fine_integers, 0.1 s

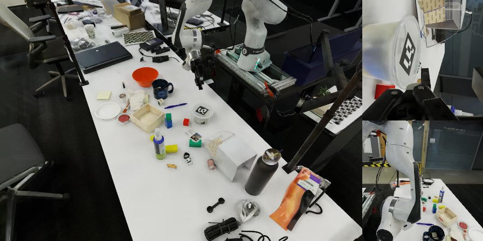R 379 54 155, 30 91 -30, 9 29 95, 45. Camera 907 817 848, -32 -61 -73, -88 47 0
37938,5390,15536,3694,23586,17290,4508

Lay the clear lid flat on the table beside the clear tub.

38752,4977,14596,3777,22924,17805,4457
